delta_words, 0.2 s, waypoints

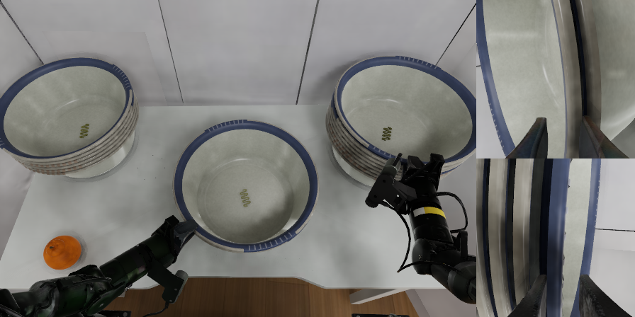R 374 575 331, 23 27 93, 6 -96 26, 17. L -112 653 209, 60 48 64, -34 88 -34, 19. Camera 804, -1 86 51, 100 1 0

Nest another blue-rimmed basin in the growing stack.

R tipaway 0 close 1 L left 7 up 13 near 3 ccw 1 tipright 1 open 11
